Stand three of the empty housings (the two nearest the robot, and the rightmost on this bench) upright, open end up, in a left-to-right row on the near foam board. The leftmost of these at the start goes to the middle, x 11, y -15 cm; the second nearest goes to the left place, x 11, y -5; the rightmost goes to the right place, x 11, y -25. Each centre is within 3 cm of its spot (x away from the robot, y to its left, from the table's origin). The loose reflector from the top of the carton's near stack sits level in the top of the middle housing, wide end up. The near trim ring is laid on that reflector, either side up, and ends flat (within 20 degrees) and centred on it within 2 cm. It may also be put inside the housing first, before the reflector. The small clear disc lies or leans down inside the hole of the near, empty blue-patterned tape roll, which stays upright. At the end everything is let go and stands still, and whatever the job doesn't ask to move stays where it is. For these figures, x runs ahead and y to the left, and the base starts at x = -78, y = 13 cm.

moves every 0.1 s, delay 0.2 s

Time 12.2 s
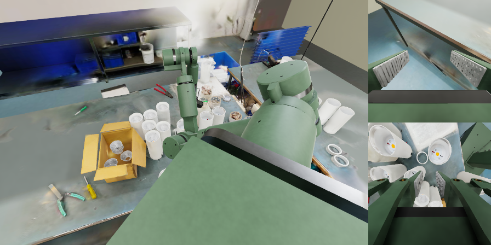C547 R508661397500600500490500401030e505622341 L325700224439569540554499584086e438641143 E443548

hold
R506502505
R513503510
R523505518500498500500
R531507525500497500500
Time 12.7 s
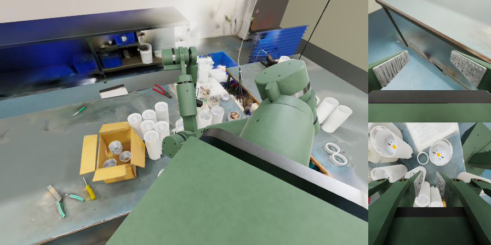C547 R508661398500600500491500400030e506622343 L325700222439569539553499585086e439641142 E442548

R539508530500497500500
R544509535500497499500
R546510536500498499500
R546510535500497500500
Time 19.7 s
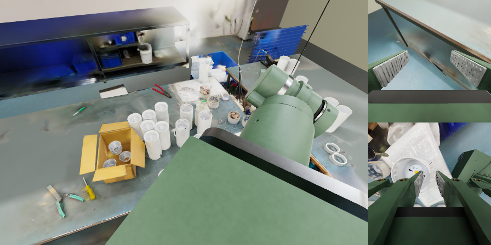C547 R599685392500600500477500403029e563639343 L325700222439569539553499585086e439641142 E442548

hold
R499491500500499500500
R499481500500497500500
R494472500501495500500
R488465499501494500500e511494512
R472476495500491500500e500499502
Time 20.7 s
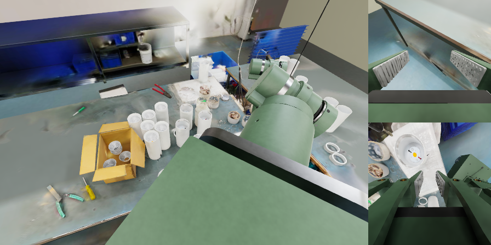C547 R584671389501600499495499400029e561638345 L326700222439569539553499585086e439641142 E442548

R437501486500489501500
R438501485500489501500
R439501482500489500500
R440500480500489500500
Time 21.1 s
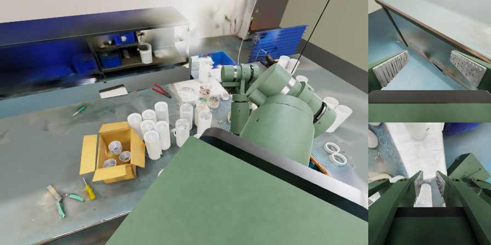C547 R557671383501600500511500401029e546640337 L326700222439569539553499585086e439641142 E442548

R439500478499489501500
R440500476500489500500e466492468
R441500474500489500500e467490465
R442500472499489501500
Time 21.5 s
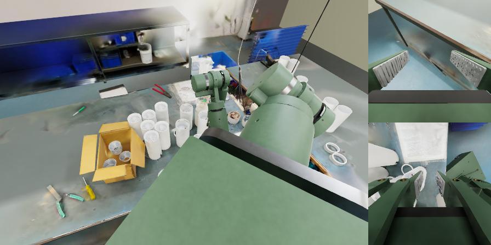C547 R530671374501600500527500404029e532638325 L326700222439569539553499585086e439641142 E442548

R444500471500490500500
R445500469500489500500
R445500467499489500500
R446500468500490500500
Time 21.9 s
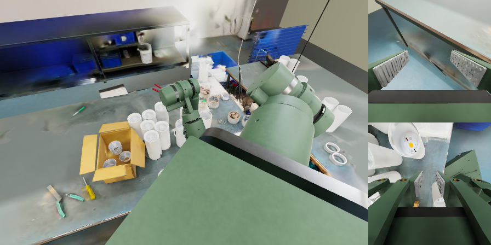C547 R505671362500600500543500410029e521634311 L326700222439569539553499585086e439641142 E442548

R447500469500489501500
R459506475499491500500
R469511481500494500500e503501499
R483515489500497500500e512507505
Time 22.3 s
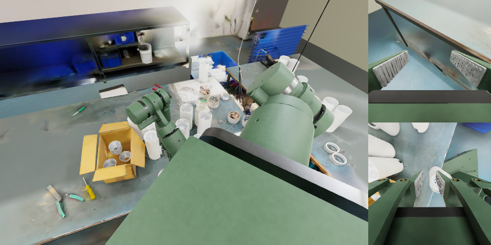C547 R482671350500600500556500417029e516629301 L326700222439569539553499585086e439641142 E442548

R496518497
R499510499
R501502499
hold
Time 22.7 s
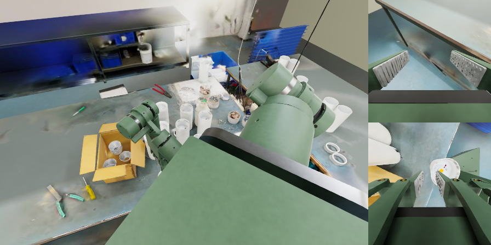C547 R475677346500600500560500420029e518630301 L326700222439569539553499585086e439641142 E442548

hold
R500507500
R500513499
R501516498
R501518498e517509506
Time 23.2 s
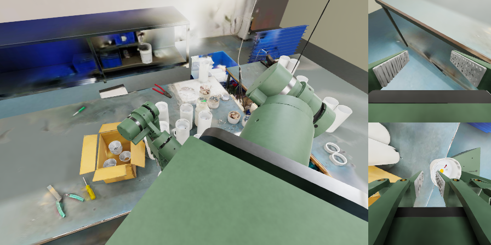C547 R475680345500600500560500420029e519631300 L326700222439569539553499585086e439641142 E442548

R501516498e517510509
R503513499
R501507499
hold
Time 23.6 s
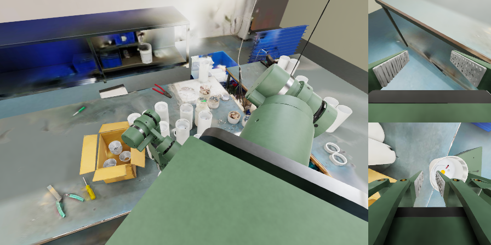C547 R475687344500600500560500420029e524633301 L326700222439569539553499585086e439641142 E442548

hold
hold
R500500500500500500471
R500500500500500500471
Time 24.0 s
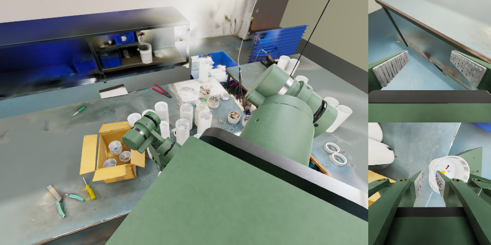C547 R475688344500600500560500420029e525633301 L326700222439569539553499585086e439641142 E442548

R500500500500500500482
hold
hold
hold
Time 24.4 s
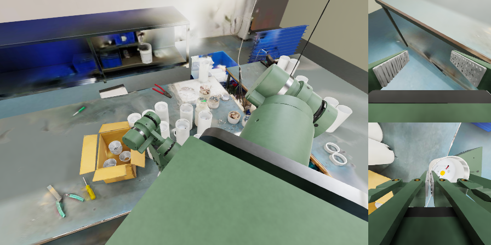C547 R475688344500600500560500420004e525633301 L326700222439569539553499585086e439641142 E442548

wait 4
R500491500
R500482500
R506480505
R514480509e502504515
R527488516e514509518
R539497523
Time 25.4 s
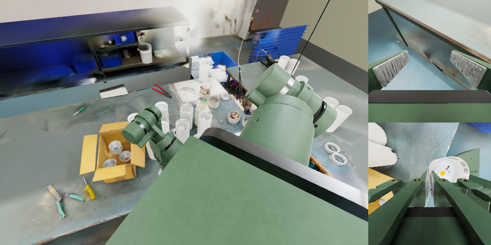C547 R478681345501600499560499420004e524633303 L326700222439569539553499585086e439641142 E442548

R545500524
R547501525
R548501526
R548500526
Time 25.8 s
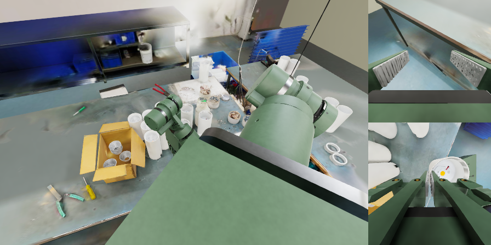C547 R492678353500600500560500420004e531637310 L326700222439569539553499585086e439641142 E442548

R548500527
R547500527
R547500528
R547500528
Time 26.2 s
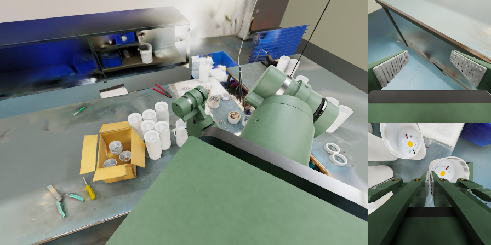C547 R516679366500600500560500420004e543640318 L326700222439569539553499585086e439641142 E442548

R547500529
R546500530
R546499530
R546499530
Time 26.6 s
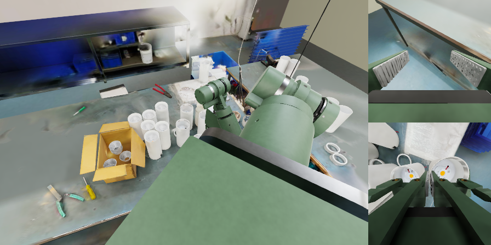C547 R537679378500600500560500420004e555641327 L326700222439569539553499585086e439641142 E442548

R545500530
R545500531
R542500528
R538500525
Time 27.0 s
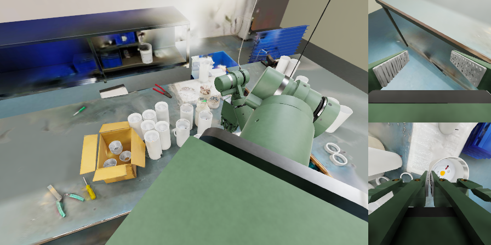C547 R556679391500600500560500420004e566639336 L326700222439569539553499585086e439641142 E442548

R528501518
R518501511e506497506
R508500505e500500502
hold
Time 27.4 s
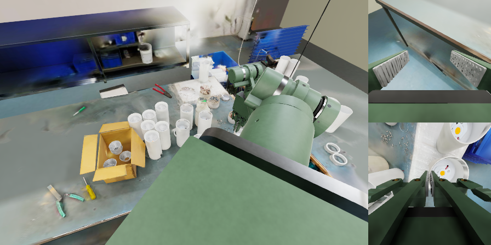C547 R571679401500600500560500420003e575637342 L326700222439569539553499585086e439641142 E442548

hold
hold
R501507500
R501514500
R500515498
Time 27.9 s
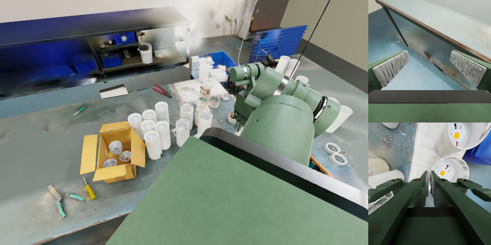C547 R572680402500600500560500420003e575637342 L326700222439569539553499585086e439641142 E442548

R500513499
R501507499
R501502499
hold
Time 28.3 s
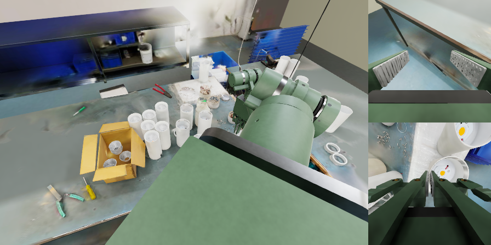C547 R572685402500600500560500420003e575637339 L326700222439569539553499585086e439641142 E442548

hold
R500500500501500500527
R500500500501500500527
R500500499500500500523
R500500500500500500506
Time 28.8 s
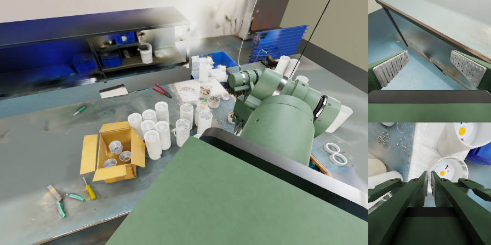C547 R572685402500600501560500420015e575637338 L326700222439569539553499585086e439641142 E442548

hold
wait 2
R500491500500503501500
R500482500500505501500
R495473499500508500500
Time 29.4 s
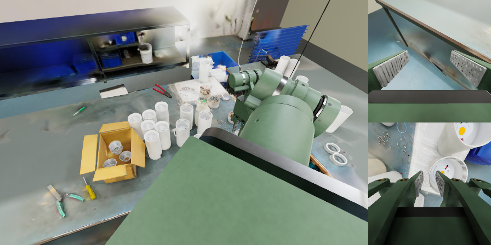C547 R572685401500600500559500419029e574637339 L326700222439569539553499585086e439641142 E442548

R490465496500512500500
R476475492501515500500
R464487487501517500500
R453494480500518501500
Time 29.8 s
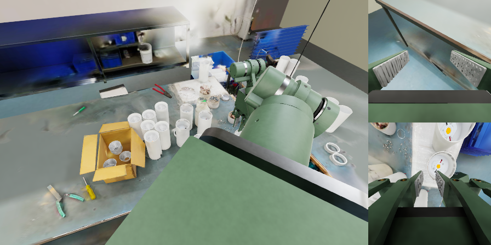C547 R569673399500600500545500411029e568637345 L326700222439569539553499585086e439641142 E442548

R445499476500518501500
R443500474500517501500
R443500475500517500500
R445500475500517500500
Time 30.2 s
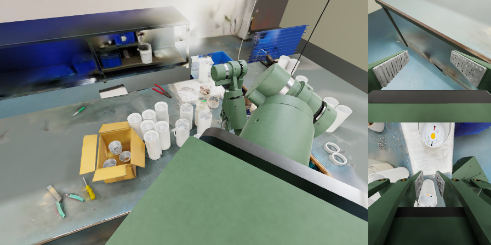C547 R548671390500600500518500402029e550639341 L326700222439569539553499585086e439641142 E442548

R446500474500516501500
R458506481500512501500
R471512487500509501500
R484516491499505500500
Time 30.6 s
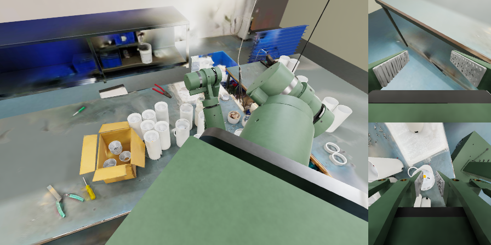C547 R527671381500600501494501400029e533638331 L326700222439569539553499585086e439641142 E442548

R494518496e499501483
R499510498e499500489
R500502498
hold
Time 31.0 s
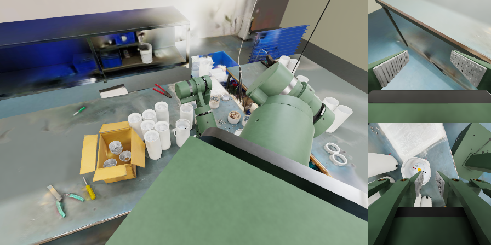C547 R519677378500600500485500401029e529638322 L326700222439569539553499585086e439641142 E442548

hold
R500506500
R500512500
R501516499
R501518499
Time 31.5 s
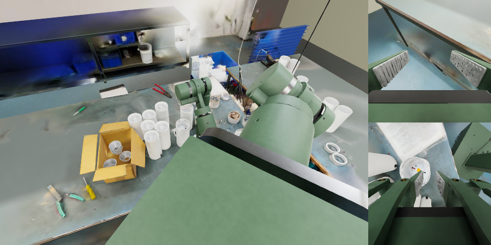C547 R519679378500600500485500401029e530638320 L326700222439569539553499585086e439641142 E442548

R500515499
R500513499
R501507499
R501501500
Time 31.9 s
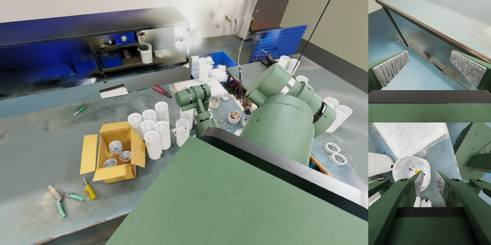C547 R519686378500600500486500401029e532639317 L326700222439569539553499585086e439641142 E442548

hold
hold
hold
R499500500500500500472
R499500500500500500472
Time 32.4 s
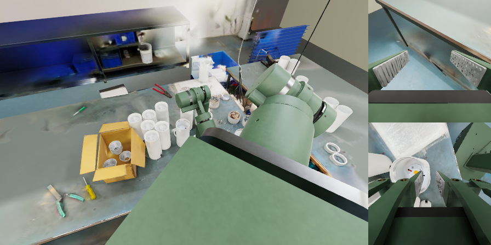C547 R519687377500600500485500401029e533639316 L326700222439569539553499585086e439641142 E442548

R500500500501500500483
hold
hold
hold
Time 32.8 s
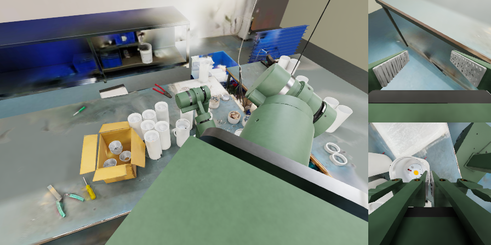C547 R519687377500600501486501401004e533639316 L326700222439569539553499585086e439641142 E442548

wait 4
R500491500
R500481500
R509479501500503501497
R518480501500506501497
R533489502500511500497
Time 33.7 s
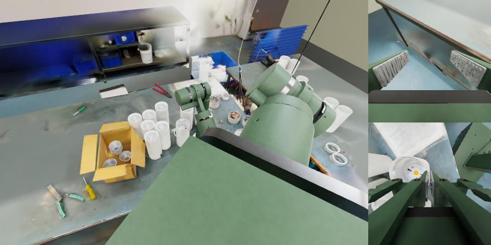C547 R520682377500600500484500401004e532639318 L326700222439569539553499585086e439641142 E442548

R546498501500515500497
R549501500500516500497
R547502500500515500497
R534501501500511500497
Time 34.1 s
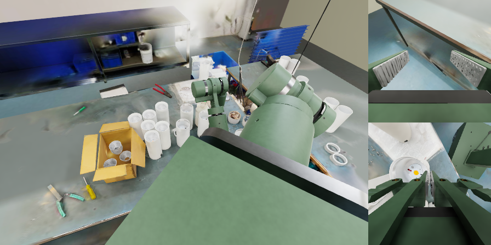C547 R536678377500600500467500406004e535640321 L326700222439569539553499585086e439641142 E442548

R522501500500507500497
R510501500500503500497
R502500500
hold
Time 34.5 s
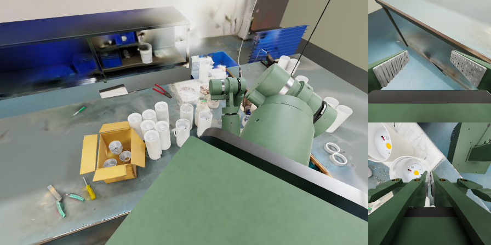C547 R549679377500600500453500412004e541641322 L326700222439569539553499585086e439641142 E442548

hold
R500507500
R500514501
R501515499
R501513498
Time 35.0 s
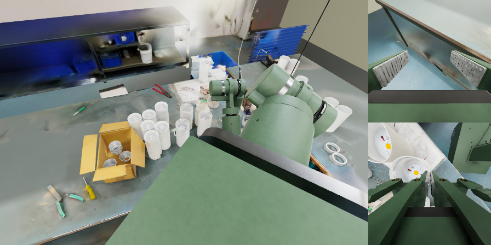C547 R549681377500600501453500412004e541641321 L326700222439569539553499585086e439641142 E442548

R500507499
hold
hold
hold
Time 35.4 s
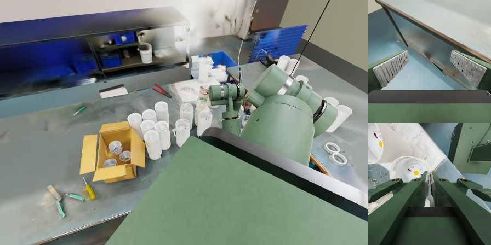C547 R549685377500600500453500412004e542641317 L326700222439569539553499585086e439641142 E442548

R500500500500501499527
R500500500500501499527
R500500500500500500523
R500500500500500501506
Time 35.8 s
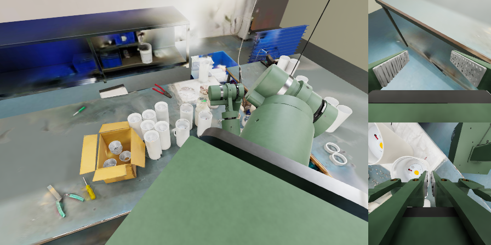C547 R550685377500600500452500412016e542641317 L326700222439569539553499585086e439641142 E442548

hold
hold
hold
R500491500
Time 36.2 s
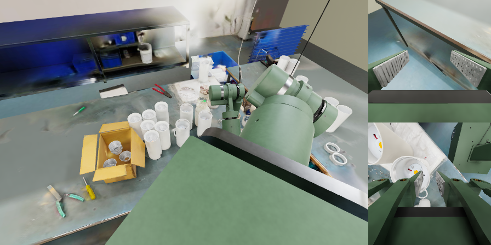C547 R549685377500600500452500412029e541641318 L326700222439569539553499585086e439641142 E442548

R500482500
R494473500501500501500
R488466500
R472476501502500502500
R458488501502500503500
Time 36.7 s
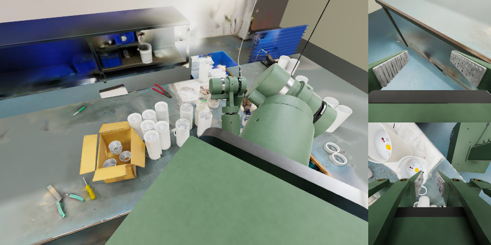C547 R548676376499600500452500412029e539640323 L326700222439569539553499585086e439641142 E442548

R447495498501499502500
R440499498501499502500
R439500496501500503500e462485477
R439499496e464484476
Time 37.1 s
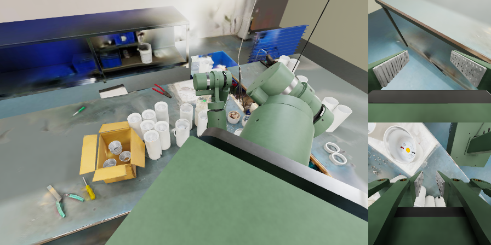C547 R528671377496600503452501412029e527637324 L326700222439569539553499585086e439641142 E442548

R438499495501499502500
R438500495501499503500
R439500495
R439500496501500502500
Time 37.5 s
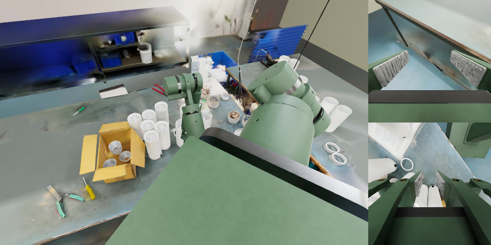C547 R501671376493600505452501412029e514631315 L326700222439569539553499585086e439641142 E442548

R439500496
R440499495501499502500e487491501
R440499496e489492506
R441500497501500502500
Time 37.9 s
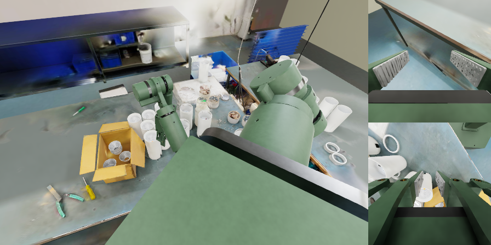C547 R474671374490599506452500412029e505624311 L326700222439569539553499585086e439641142 E442548

R440499497501500503500
R440500496501499502500
R440499497501499502500e485486516
R440499497501500502500e485485520
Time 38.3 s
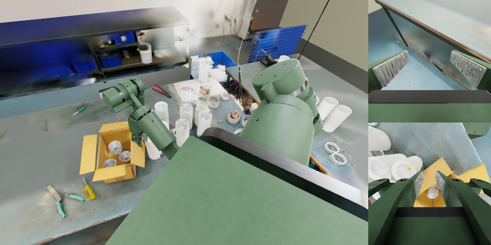C547 R447671373486599508452500412029e498619314 L326700222439569539553499585086e439641142 E442548

R444506499502500502500
R446512498502500502500
R461527498
R474540498
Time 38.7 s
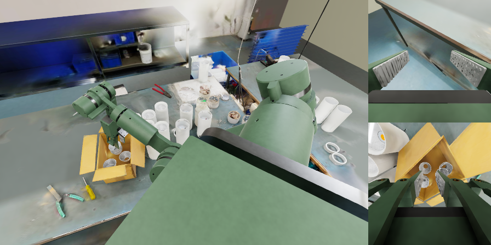C547 R420673372482598510452501412029e492613320 L326700222439569539553499585086e439641142 E442548

R489545499e506506515
R499545500e510510512
R503534501
R502521500
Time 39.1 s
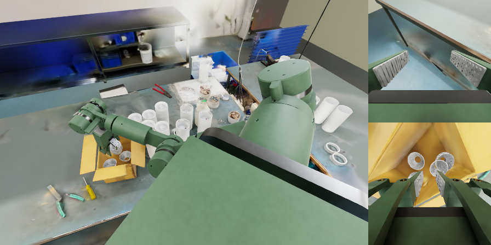C547 R410687371481598511452500412029e491611325 L326700222439569539553499585086e439641142 E442548

R500510500
R501502499
R500501500
R500501500
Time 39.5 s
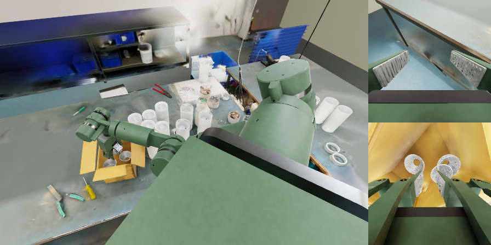C547 R411698372482598511452501412029e492613327 L326700222439569539553499585086e439641142 E442548

hold
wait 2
R496506500499500500495
R492512500499500501495
R493515502
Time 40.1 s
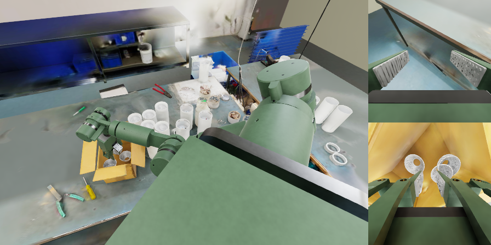C547 R410698372482598510453501412029e492612328 L326700222439569539553499585086e439641142 E442548

R494519502
R495517501
R497513501
R499507501
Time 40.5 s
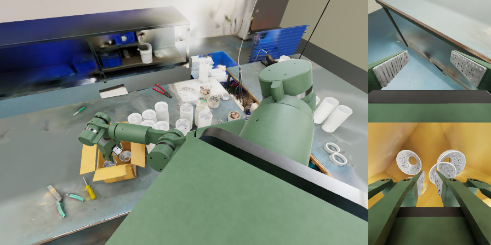C547 R407706372481598510453500412024e491610331 L326700222439569539553499585086e439641142 E442548

hold
hold
hold
R500500500500500500495
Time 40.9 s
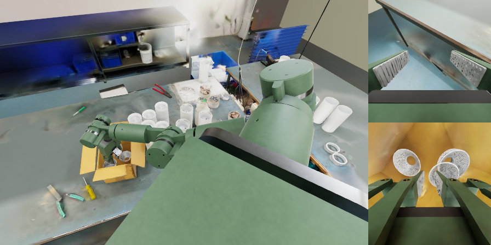C547 R406708372481598510453500412024e490609333 L326700222439569539553499585086e439641142 E442548

R500500500500500500495
R500500500500500500491
R500500500500500500491
R500500500500500500492
R500500500500500500495
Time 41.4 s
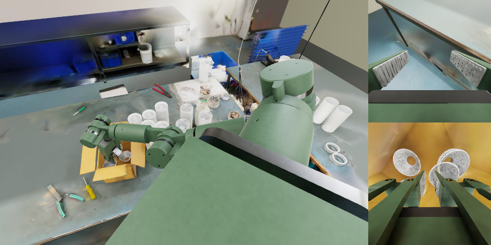C547 R406708372481598510453500412014e490609333 L326700222439569539553499585086e439641142 E442548

R500500500500500500495
R500500500500500500495
R500500500500500500495
R500500500500500500505
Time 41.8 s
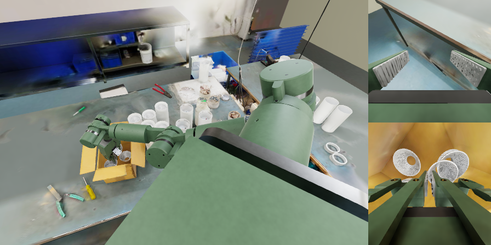C547 R406708372481598510453500412006e490609333 L326700222439569539553499585086e439641142 E442548

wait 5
R502491499
R503482499
R505468497
R507456495
R503447496499499500500
